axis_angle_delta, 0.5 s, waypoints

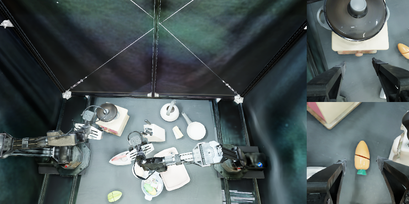R 80 88 79, 67 27 -69, 42 -91 5, 50. L 137 299 181, 55 -27 -79, -32 -94 10, 45. Camera -211 10 1227, 44 -1 -90, 2 -100 2

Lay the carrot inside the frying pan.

right position: 0.0 0.0 0.0
left position: -2.9 -0.2 -8.6; rotation: -0.01 -1.00 0.02 15.6; gripper: 4.5
